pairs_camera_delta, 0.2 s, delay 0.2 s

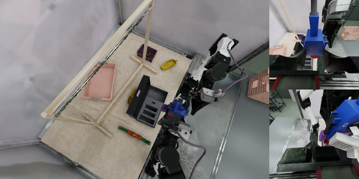R 277 108 630, -34 94 -4, -93 -33 13, 0. L 175 111 585, 39 -85 36, 92 37 -13, 62. Camera 1007, 0 -31 -95

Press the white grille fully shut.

R: position x=-4 y=-64 z=-2 rotation rx=-2.8 ry=-1.5 rz=+3.3 | L: grip=-40
